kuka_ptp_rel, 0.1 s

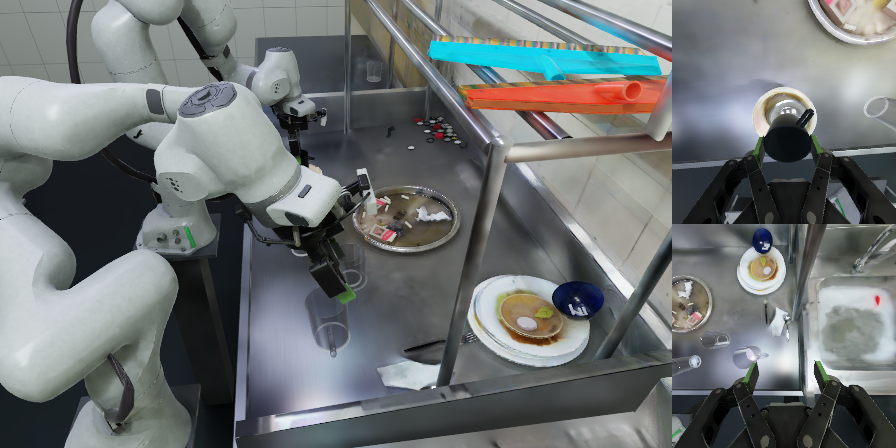R joints 141 72 -144 -162 49 117 -32, 368 -276 357, 48 2 -88, 2 -100 0, 87. L joints 51 -13 -19 -160 -16 151 51, 334 521 135, 11 0 -99, -7 -100 0, 72. Camera 284 -774 850, 11 79 -61, 99 -13 1

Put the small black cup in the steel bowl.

R: GRIP(87.1)
L: PTP_REL {A1 0.09, A2 -0.07, A3 -0.24, A4 -0.04, A5 -0.30, A6 -0.05, A7 -2.03}
L: GRIP(32.2)
